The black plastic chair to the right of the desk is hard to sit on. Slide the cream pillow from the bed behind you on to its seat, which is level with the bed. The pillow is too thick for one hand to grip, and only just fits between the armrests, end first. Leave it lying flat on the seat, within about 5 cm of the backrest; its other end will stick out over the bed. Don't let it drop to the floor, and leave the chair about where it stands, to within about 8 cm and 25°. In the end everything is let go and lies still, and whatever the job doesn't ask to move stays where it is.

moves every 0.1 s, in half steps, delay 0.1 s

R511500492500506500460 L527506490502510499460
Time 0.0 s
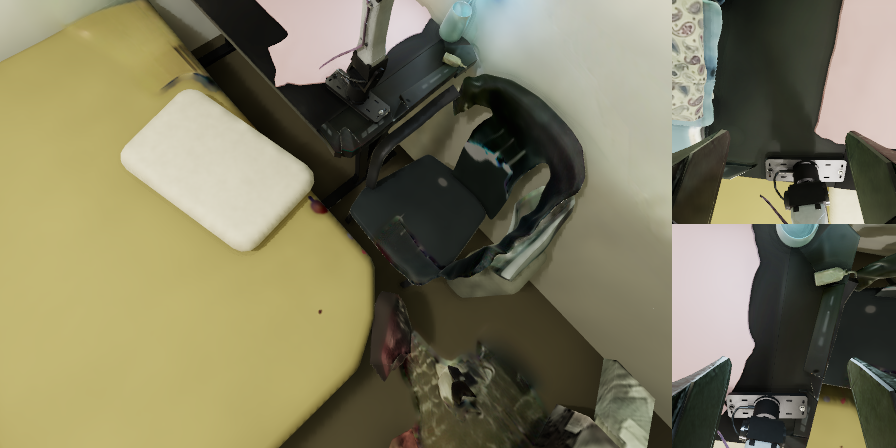C575 R588620445532588536576499436087 L432624580527590533576501435087

R523502480502512499460 L556512478502520499460
R532502473502518499460 L577518470502528499460
R529502478502516499460 L560512477503518498460
R528502481502514496460 L555512477503516498460
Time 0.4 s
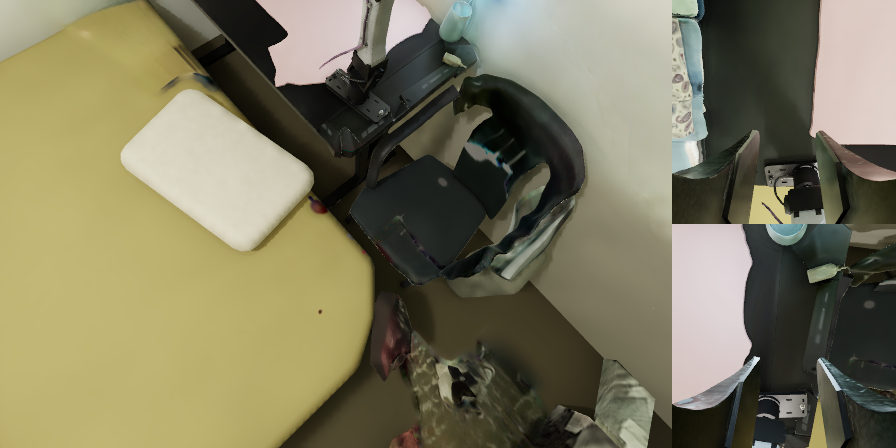C575 R591620442534588534572499431022 L442626575532590529566500425024

R533502480502516496478 L560514470503516498477
R540504473504520495500 L572516459502522496500
R532500479504516495500 L554512469502516496500
R532500479504518495500 L552510469504514495500
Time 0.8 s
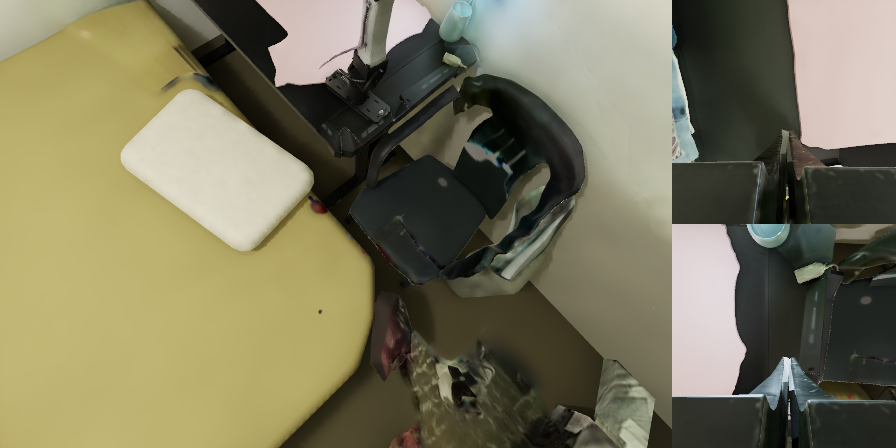C575 R595621439537587532568499426000 L450629570536590525557500418000

R532498476504518495500 L556512461504516495500
R536498468504522495500 L565514447504522495500
R529500476504518495500 L549508459504516495500
R528500474504518495500 L544506459504514495500
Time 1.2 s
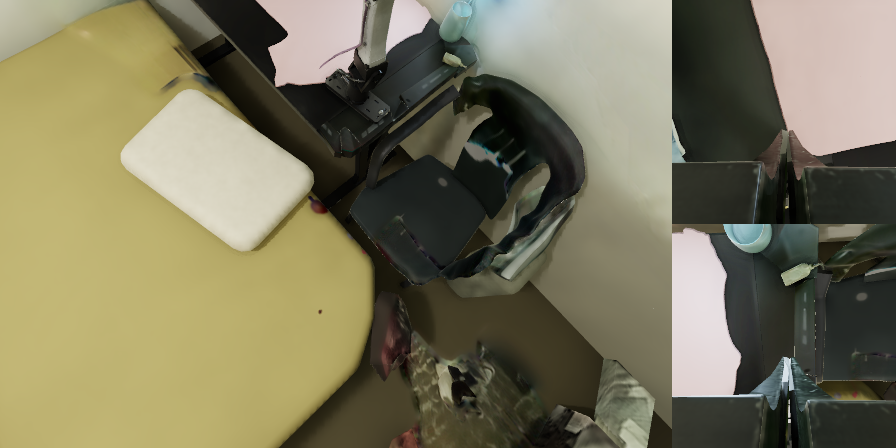C575 R599621434540587530561499421000 L459632562540590521546500411000

R530500470504520495500 L545506454505516494500
R534496462502524493500 L555510439505522494500
R527496472502518493500 L542506453504516495500
R527496472502518493500 L538502454504514492500
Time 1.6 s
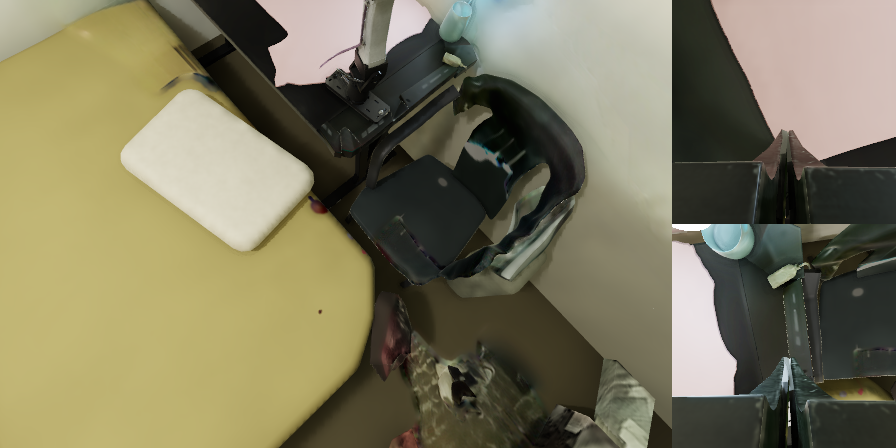C575 R603622429544586527553499415000 L468635552543589515533500406000

R528498467501520494500 L539504448504514492500
R533498458502524493500 L544510432502520493500
R528498467501520494500 L534504445502516493500
R526500465501520494500 L531502447501514492500
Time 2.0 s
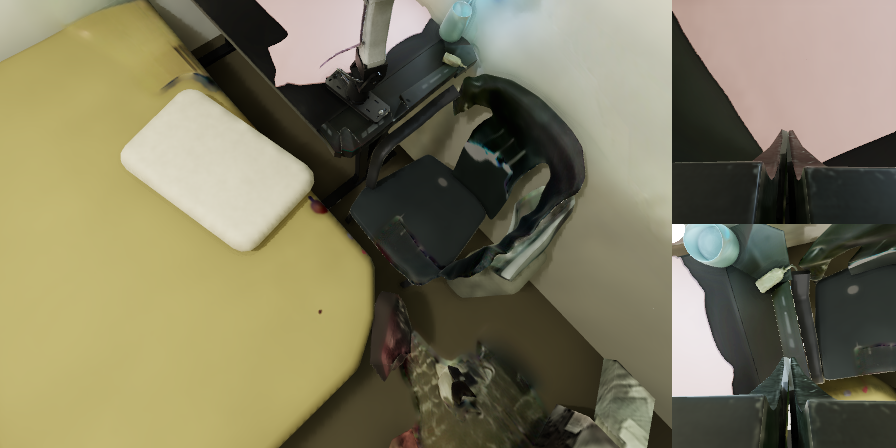C575 R605622425546585524547499412000 L473636544546588511523500403000

R525498464501520494500 L530504443501516492500
R531500454500524493500 L534506425501520492500
R525498464500520493500 L527500440501516492500
R525498464500520493500 L524498442503514490500
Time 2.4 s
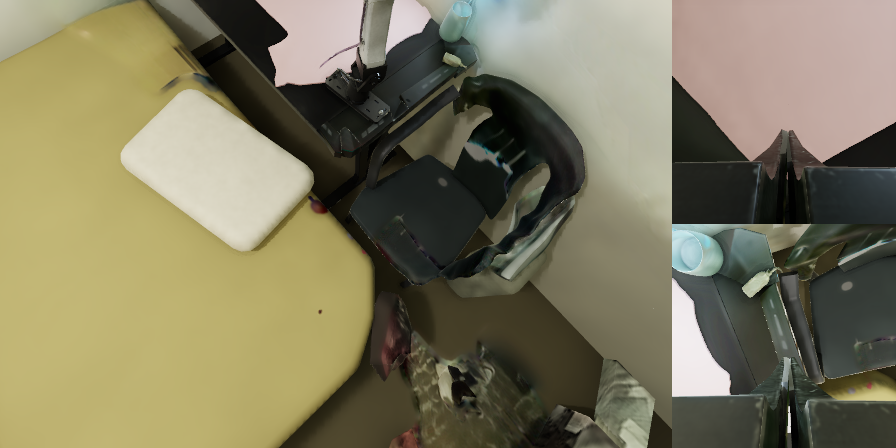C575 R609623419549585520538499408000 L478639531549587504509500400000

R524498459500520493500 L522500439503516490500
R527498450500524493500 L523504423501520492500
R523498460500520493500 L519498438501516492500
R520496460500520493500 L516496441500514490500
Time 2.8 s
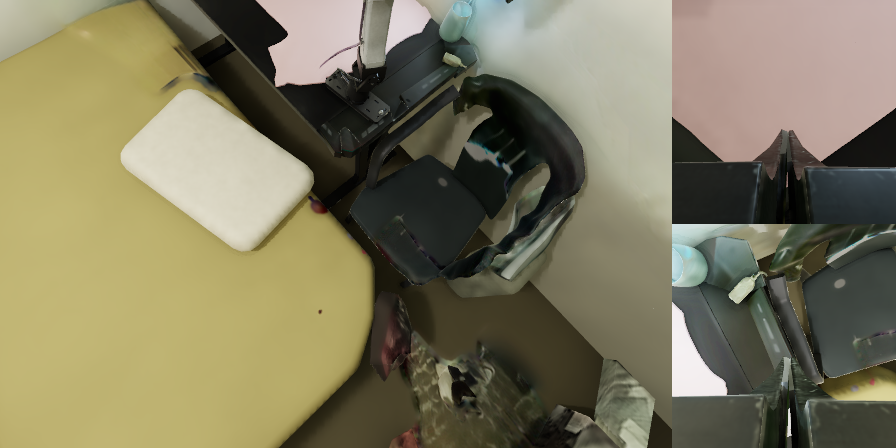C575 R611623413552584516530499405000 L481640520551586499497500400000

R520498457500520493500 L514498435500516490500
R522498449500524493500 L513502418500520490500
R519496458500520493500 L512498436498516491500
R517494460500520493500 L509496438498514491500
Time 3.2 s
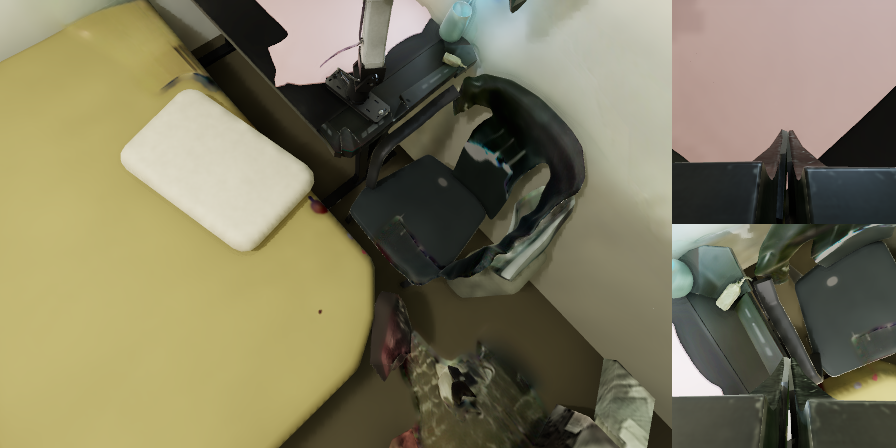C575 R613624408553584512523499403000 L483641510552585493487500401000

R519496456500522493500 L508496434497516490500
R519498446500524493500 L505500416497520490500
R518498457500520493500 L503498433498516491500
R515498456497520492500 L501496434498514491500
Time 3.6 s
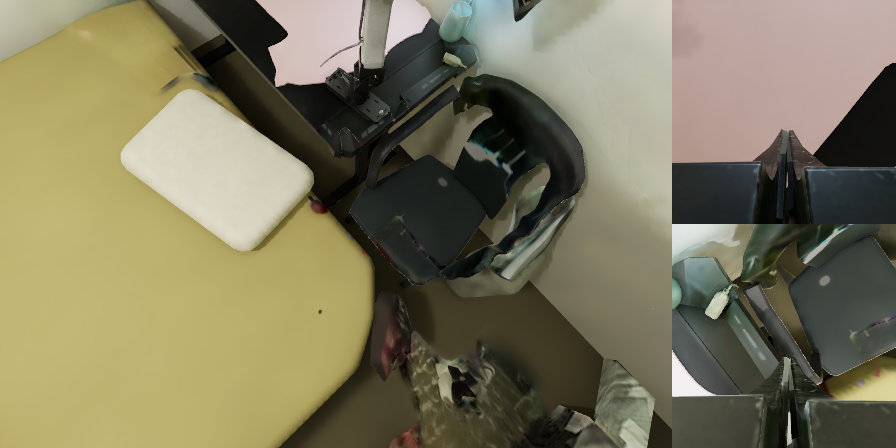C575 R614624402555583508514500401000 L483642498554583486475500403000

R514496455498520491500 L500496433497516490500
R514496445498524491500 L496498418497520490500
R512494453498520491500 L497498435497516492500
R511492454498520491500 L495494436496514491500
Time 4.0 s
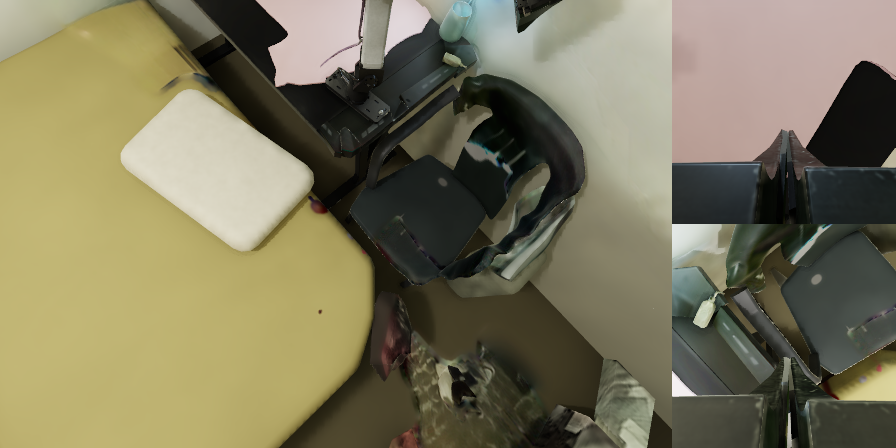C575 R615625395556582503506500400000 L481642487554582479464500407000

R510492453498520491500 L491494432496516491500
R510492443498524491500 L487496415496522491500
R508492454497520492500 L489496431497516492500
R506494455497520492500 L488496437495516494500
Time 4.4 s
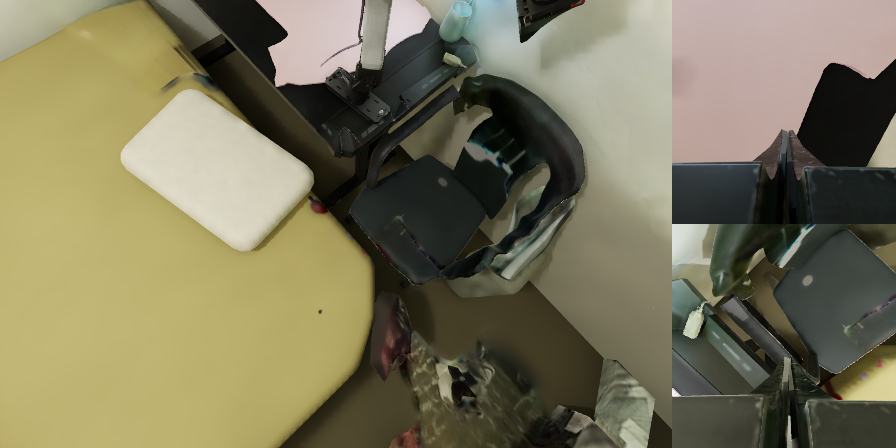C575 R616625388558581497496500400000 L478641474553579470452500413000

R506496451497522492500 L485500434495516494500
R506496441497526492500 L476500418495520494500
R506492451497520492500 L483502433495516494500
R504492452496520491500 L482500436495516494500
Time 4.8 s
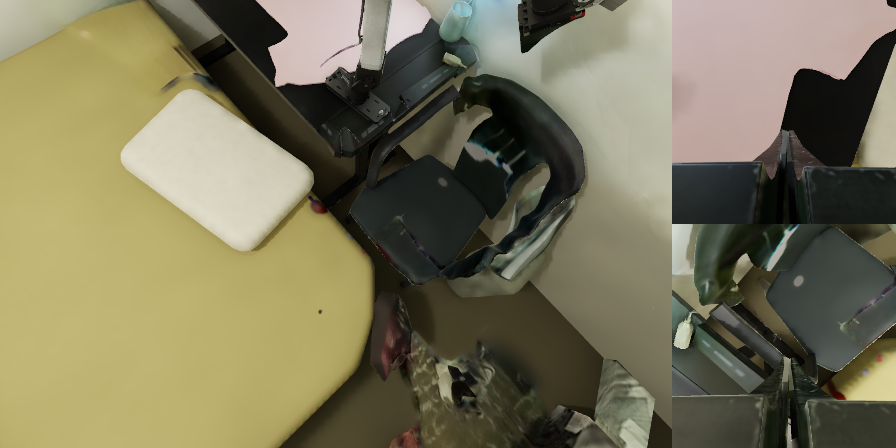C575 R616626382558581493488499401000 L474641464552577464443499418000

R503494450497520492500 L478500434495516494500
R500496440497524492500 L469498421494520492500
R501492452496520491500 L477500435495516494500
R501492452496520491500 L475500439494514495500
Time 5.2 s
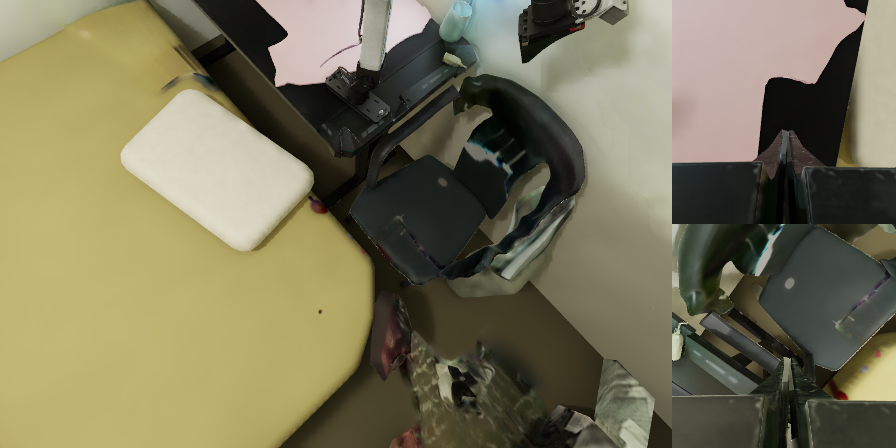C575 R615626375558580488480499402000 L469641454549575456434499425000

R499492451496522491500 L472498439494516495500
R496490441496524491500 L461496427492520493500
R497490450496520491500 L468498437494516495500
R496488451496520491500 L467498440494516495500
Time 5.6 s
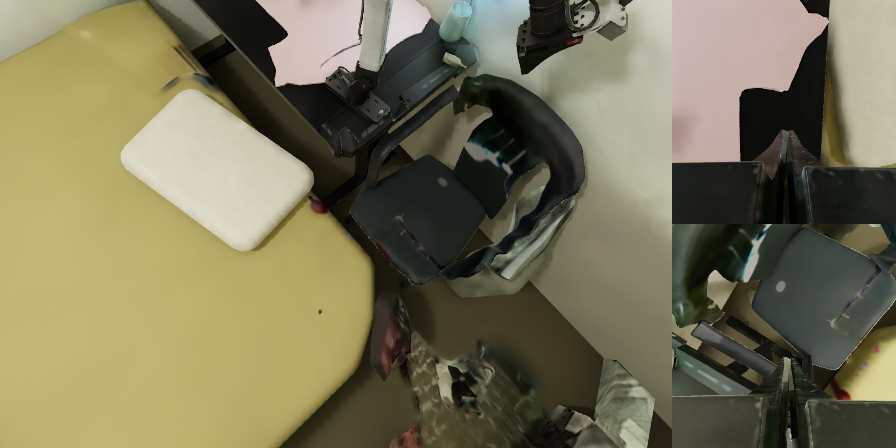C575 R614627369558580482472500404000 L462640444545573449426499433000

R493490448496522491500 L462496439494516495500
R490492440494524492500 L449494428492520493500
R492492453495520494500 L461494442494516495500
R492490453494520492500 L462496446492514496500
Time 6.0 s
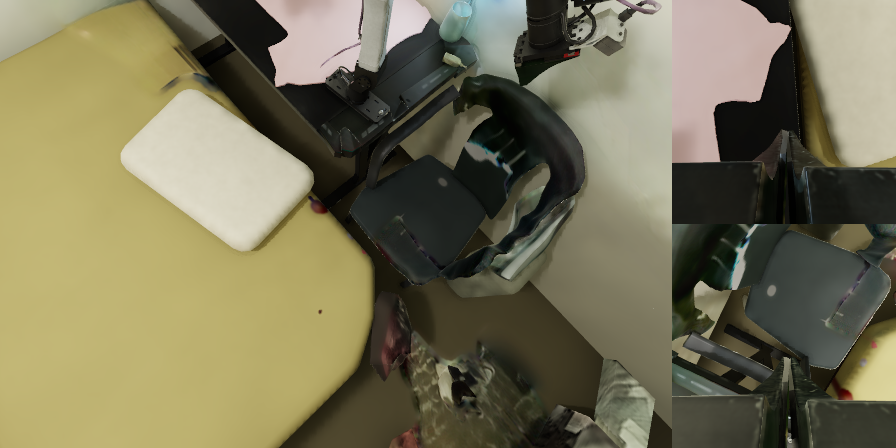C575 R613627362557579477463500407000 L454640435540571443418499442000

R490490450494522492500 L459494446492516496500
R485492439494526492500 L447492435491520494500
R487490450494522492500 L454494445492516496500
R487490450494520492500 L453492448492516496500
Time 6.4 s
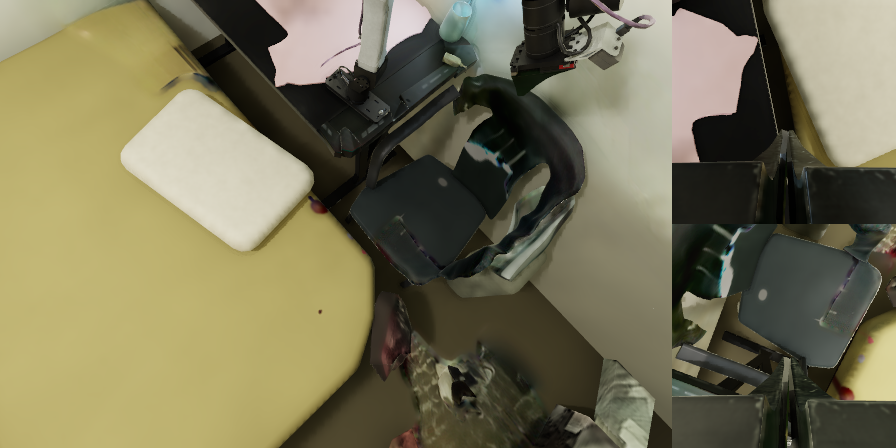C575 R610628354555578471454500411000 L445639426534569436412499453000

R485490449494520492500 L449490448491516494500
R481490442494524492500 L437488439489520496500
R485490454494520492500 L450488450489516496500
R485488454494520492500 L452490456490514497500
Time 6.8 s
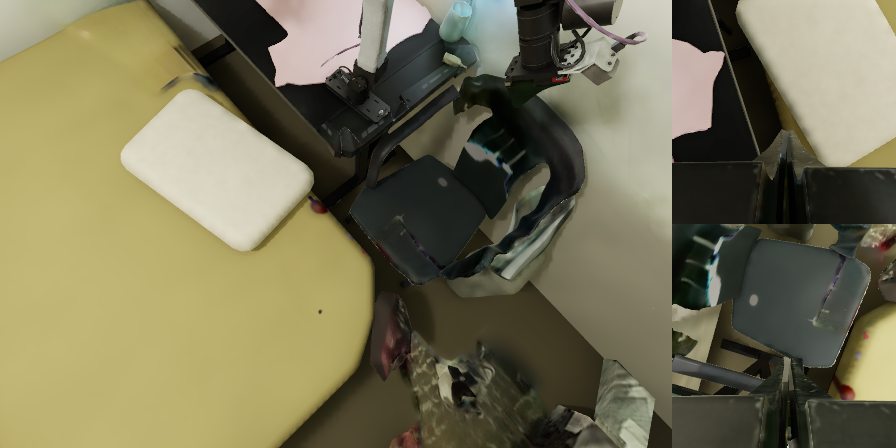C575 R607628349554577467448500415000 L436639420528567432408500461000

R481490452494522492500 L445488453489516496500
R477490442493524490500 L431486447489522496500
R482490453492520493500 L444490455490516497500
R481488454492520493500 L444490459490516497500
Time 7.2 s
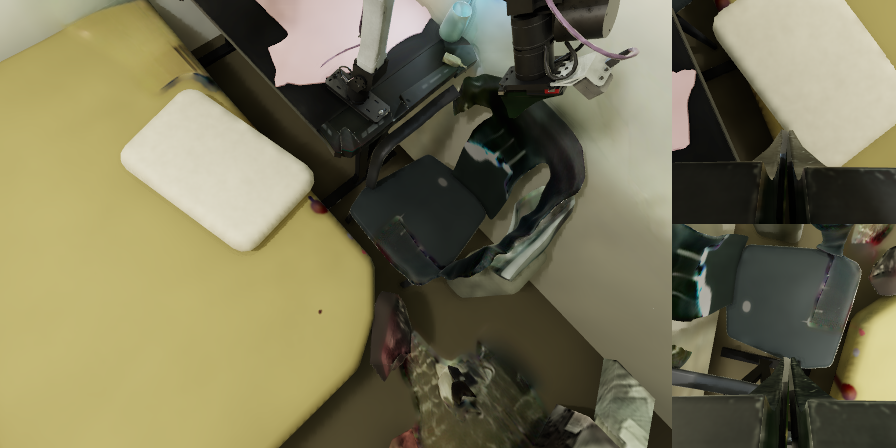C575 R604629342552577462440500420000 L426638415522565427404500471000

R477486452491522492500 L440486460488518497500
R471486444491524492500 L428482457488520497500
R475488454492520493500 L440486463490516497500
R480484460492518493500 L450488467490514497500
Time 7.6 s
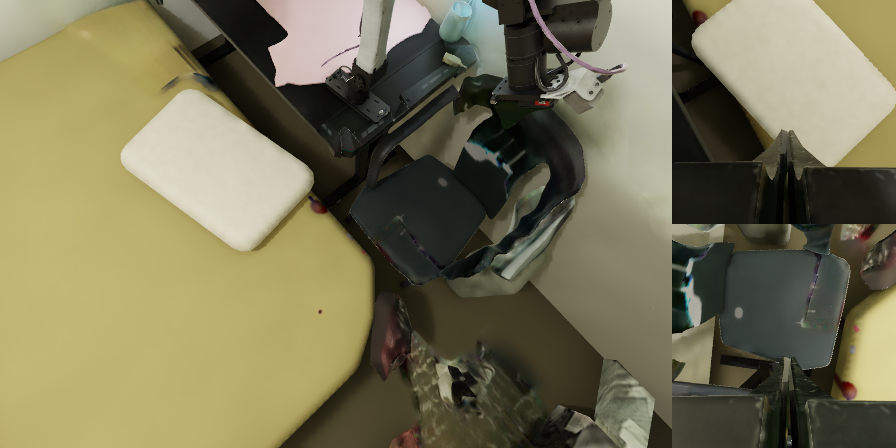C575 R600629336548576456433500426000 L414637410513563423402500483000

R484484465492516493500 L458486471490512497500
R482486466492516493500 L460482473489510498500
R483488468492516493500 L464484475489510498500
R487488472492514493500 L470484477490508497500
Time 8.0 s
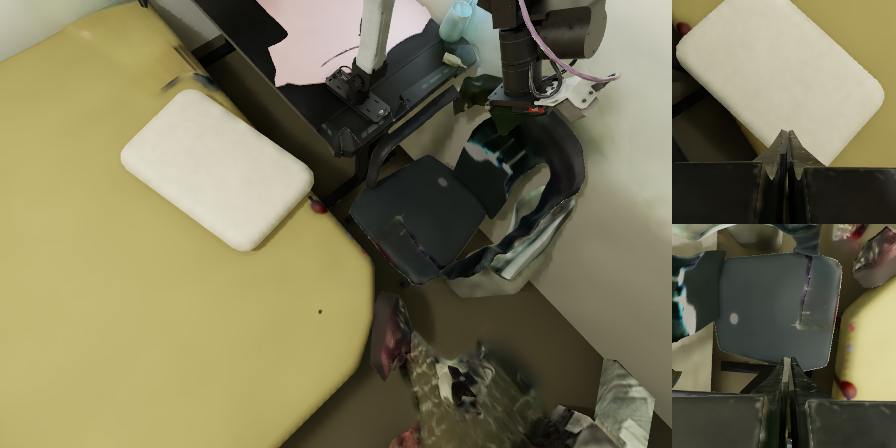C575 R597629333547575454430500429000 L409637408509561422401499488000

R488486474491512494500 L476486478492506499500
R489484476491512494500 L477488480492506499500
R490484477491510494500 L480488480492506499500
R489484478494510495500 L480486480492506499500
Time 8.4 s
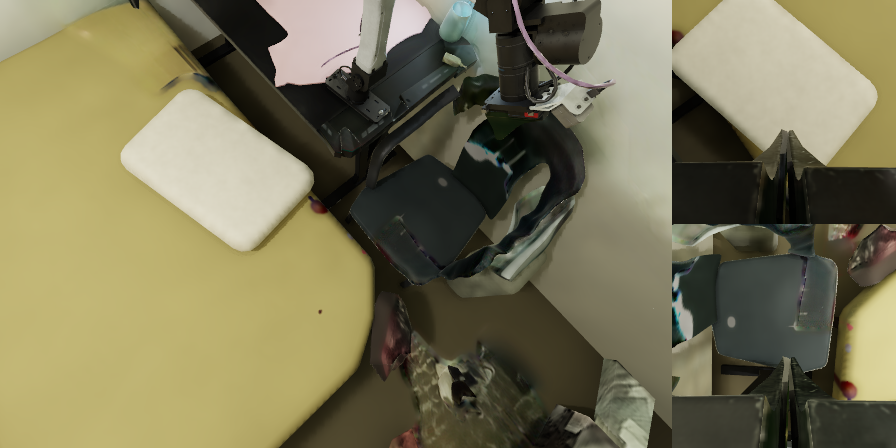C575 R596630331546575452428500431000 L405636406507560421400499491000

R489484478494512495500 L478488481492506499500
R490484480494510495500 L482488483493504498500
R494484485492508496500 L488488484493504498500
R496484485492508496500 L494490485494502499500
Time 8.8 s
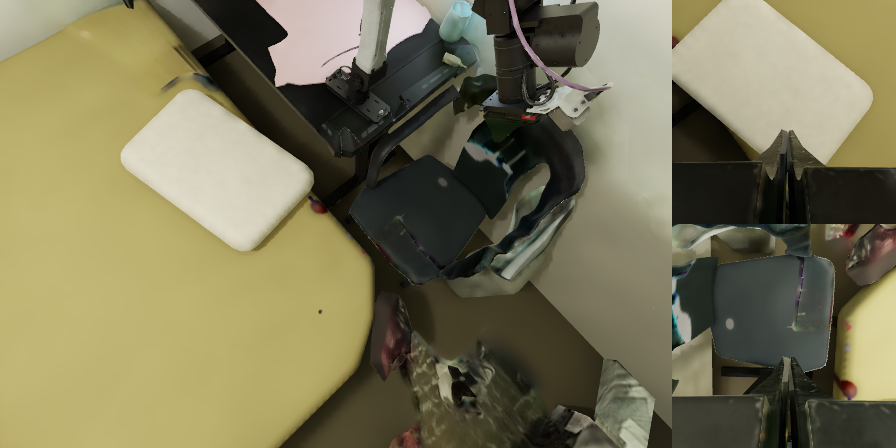C575 R595630330545575451426501432000 L402636406505560420400499493000

R496484485492506496500 L498490487494502499500
R498484487492506496500 L498488487494502499500
R498484487494506495500 L498486487493500498500
R497484490494506495500 L498488487493500498500
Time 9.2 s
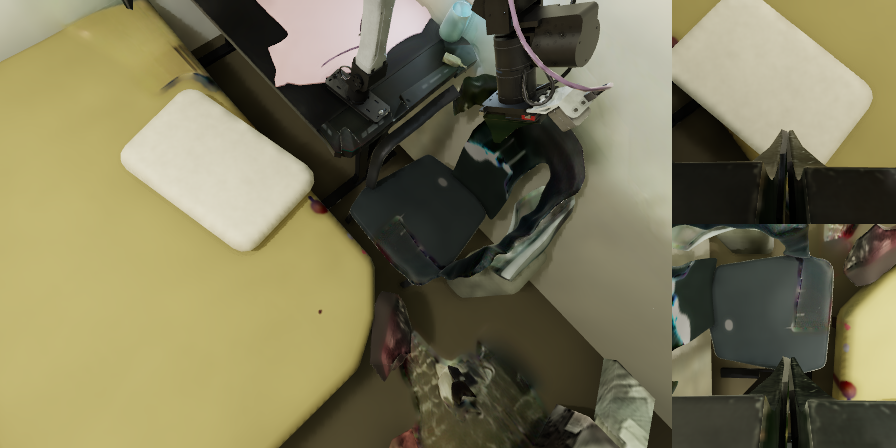C575 R595629329545574451426500433000 L402636405505560420400499494000

R497486492495504496500 L497488490494500499500
R498490497 L500488493
R497492500 L502490496
R498492501 L502490496
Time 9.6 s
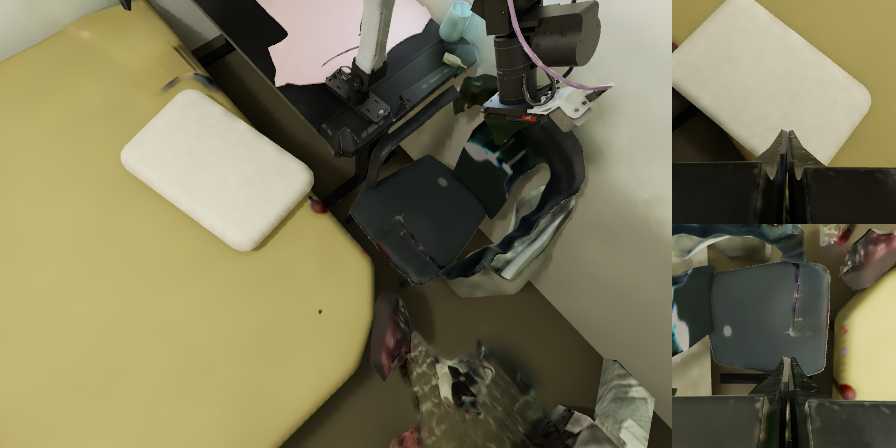C575 R595629328545573448425500434000 L402636404504559419400499494000

R498494501 L502490499
L502492499
hold
hold
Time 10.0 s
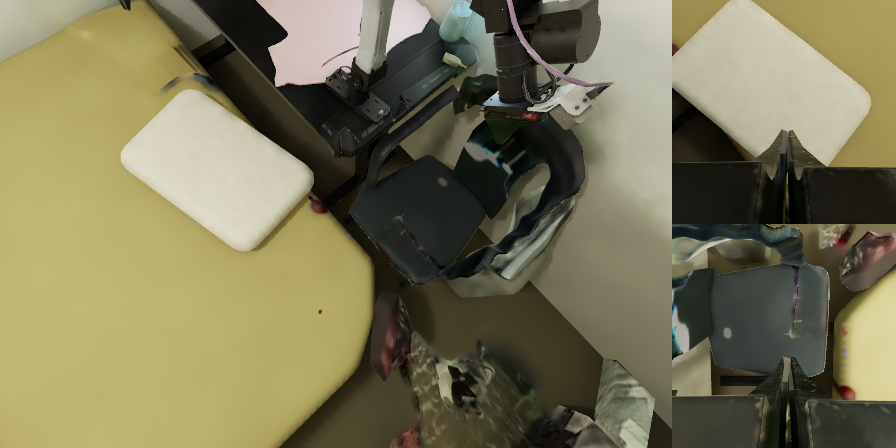C575 R595628328545572448424500435000 L402635404505558419400500494000

hold
hold
hold
R486502491501506502500 L488526491505510496500
R471504482501510502500 L478554481508520494500
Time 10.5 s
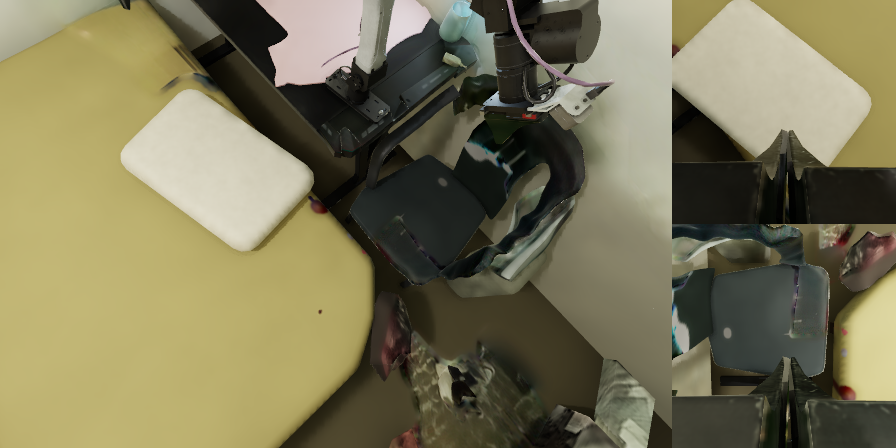C575 R594628327545572447424500435000 L402635404505558418400500494000

R458506474502514503500 L468578474511528492500
R454506475504516502500 L461596474516536491500
R453508478505516504500 L456606481517540492500
R454510482505514504500 L454610485517542492500
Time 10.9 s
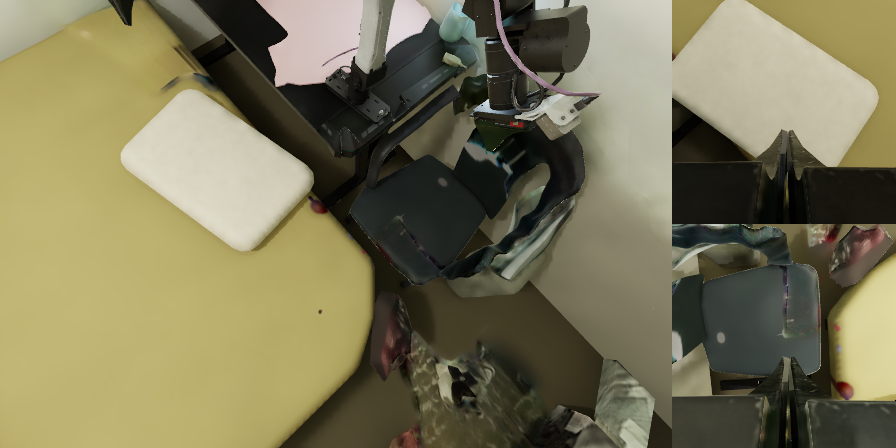C575 R587628322540572443418500442000 L399644398499561421400505506000

R452512486506514505500 L451612491515542494500
R452514489508514504500 L448610494515544494500
R450516490509514506500 L448610497514544495500
R448518494509514506500 L448610501514544495500
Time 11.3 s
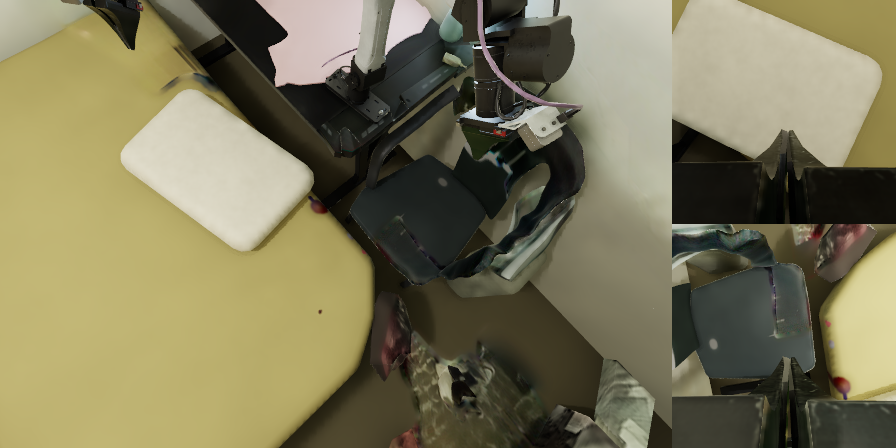C575 R581628318535572440414500449000 L394657396490566426403509521000

R448518497511514504500 L450612507512544496500
R447520499512514506500 L448612511513544498500
R445522503512514506500 L449612515512546499500
R446524505514514505500 L447612519512546499500
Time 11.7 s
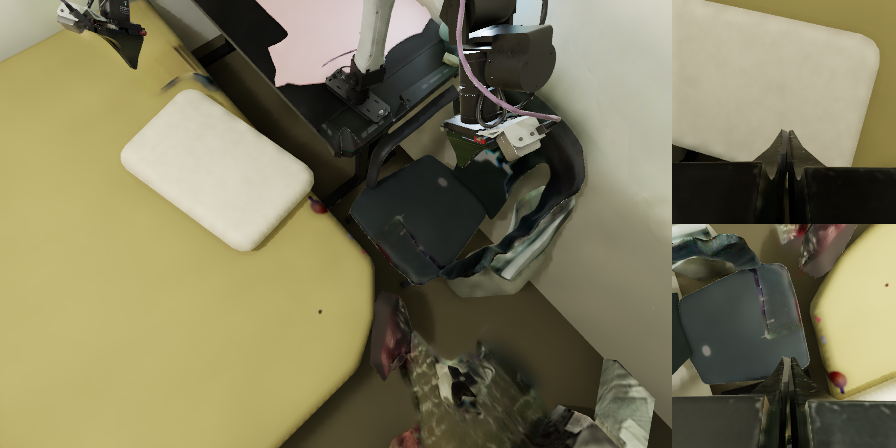C575 R572628314529573438409500458000 L388670394479570432408511539000

R445524506515514506500 L446612525512546499500
R463524510514510505500 L458584524510534500500
R465524514514510505500 L457582530510536503500
R461524512514510505500 L455588534510536503500
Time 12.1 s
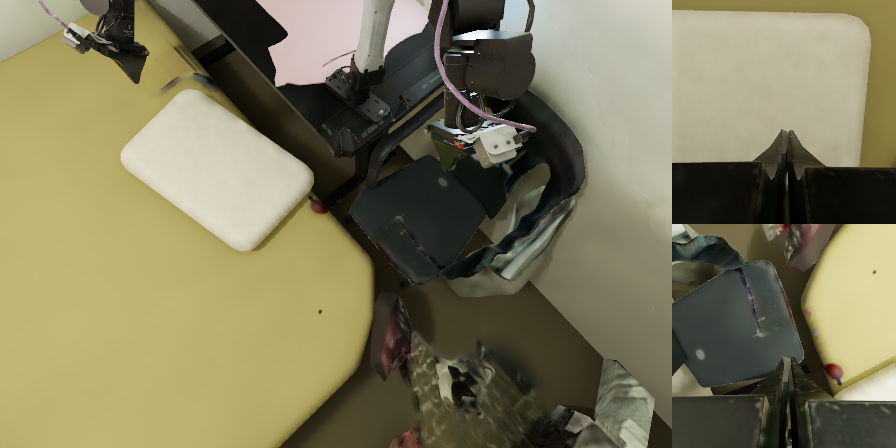C575 R565628312523574436406500465000 L382683395469573438417512555000

R448524511515514504500 L452606539511542504500
R460524513514512505500 L458594541512534503500
R462524516515510504500 L458592547512536503500
R460524517515510504500 L456586548509536506500
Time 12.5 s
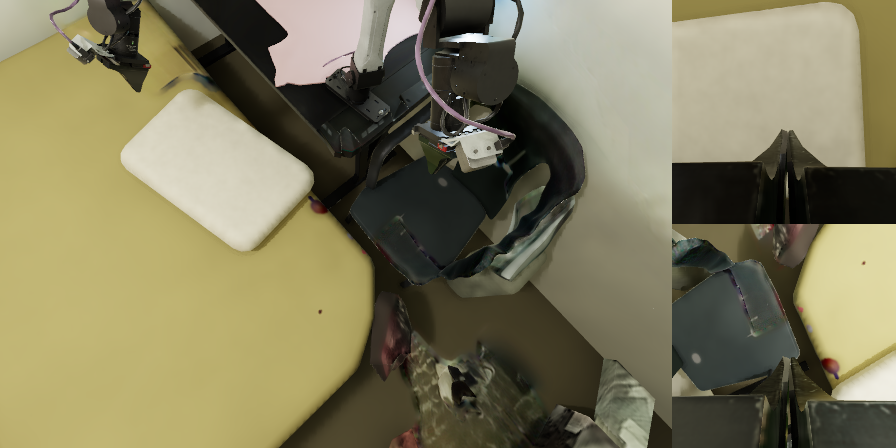C575 R558629310518574436404500472000 L378693396463574444425511565000

R449526515515514504500 L449598553509542506500
R462524516515510504500 L458588554512534506500
R464524519515510504500 L457588560513534508500
R462524519515510504500 L455584561509536508500
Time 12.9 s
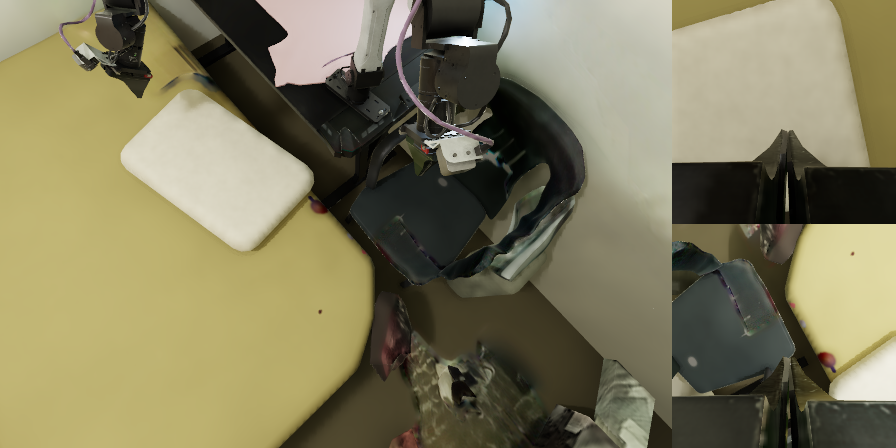C575 R551630310513576436402500480000 L373704400455575452436511576000

R452524519517514502500 L453596568510542510500
R462524519514510502500 L459584566512534509500
R464524522516510501500 L459582573512536509500
R464524522516512501500 L456578575510536510500
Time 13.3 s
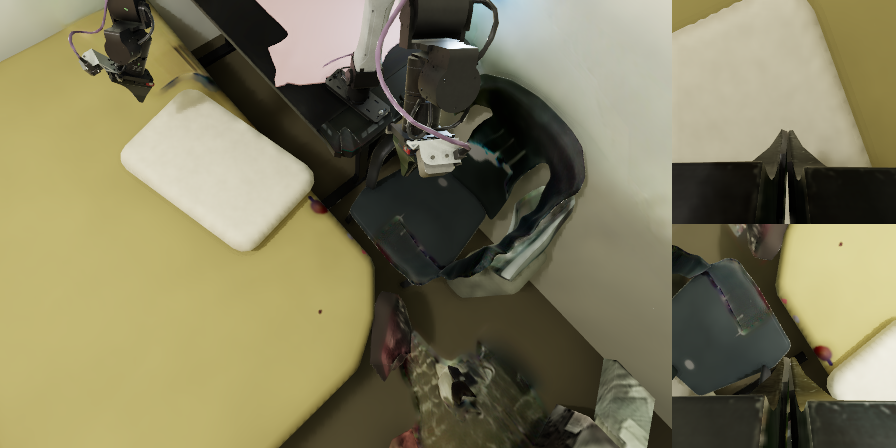C575 R545630309508577436401500487000 L369713403449575458446510584000

R455524524516514501500 L452588583510540513500
R467524522516510501500 L460578580511534512500
R466524525516510501500 L462576586512534513500
R465524526516512501500 L460572587510536513500
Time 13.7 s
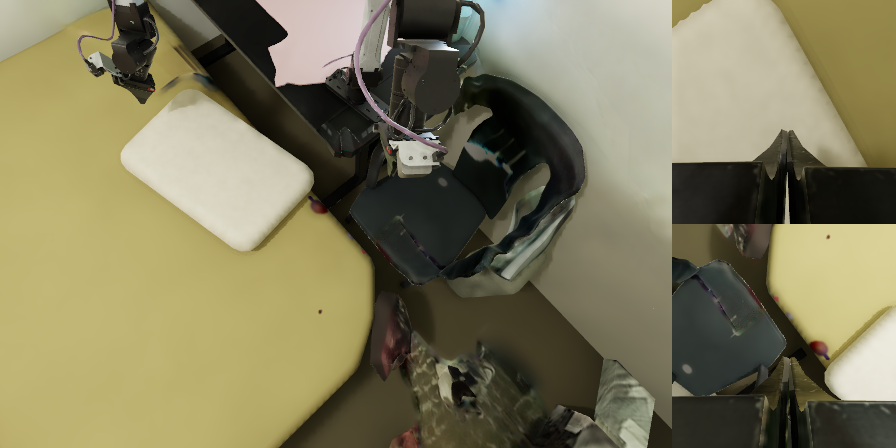C575 R538631309503578437400500494000 L364724409441574467460509591000

R458526527516514501500 L457576592509538516500
R465524526516512501500 L462570593512534513500
R470524527514510499500 L465560591511530514500
R476522528514508499500 L469546583509528516500
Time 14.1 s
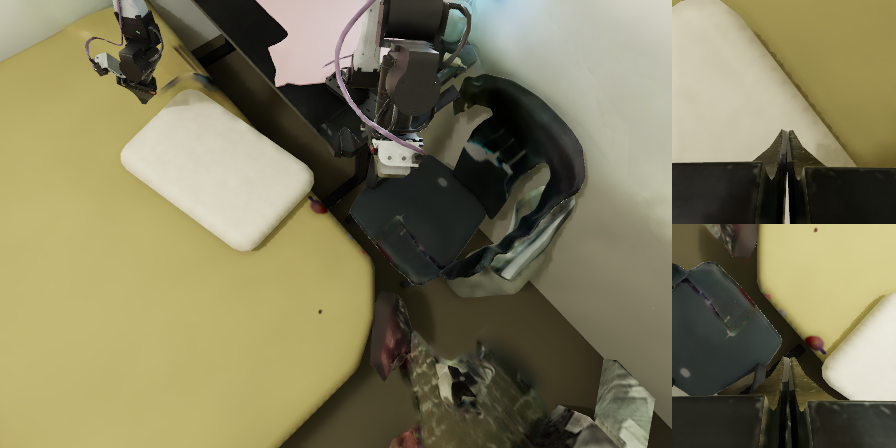C575 R532631310499578438400500501000 L360732415436572474472509595000

R479522528514508499500 L473542580511524514500
R483522528514506499500 L475542581514522515500
R488522527514504499500 L477538580515520514500
R489522526514504499500 L480534577515518514500
